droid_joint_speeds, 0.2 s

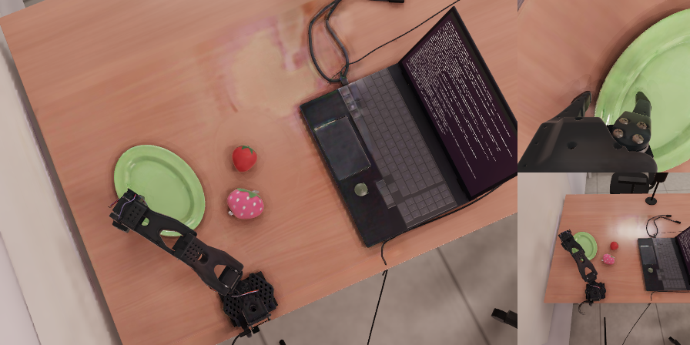R joints -32 48 -47 86 -80, 239 139 29, 4 3 -100, 62 -78 0, 45. Camera -96 15 1587, 19 -9 -98, -44 -90 0

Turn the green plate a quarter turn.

[-0.02, 0.13, 0.12, -0.23, -0.02, 0.60]
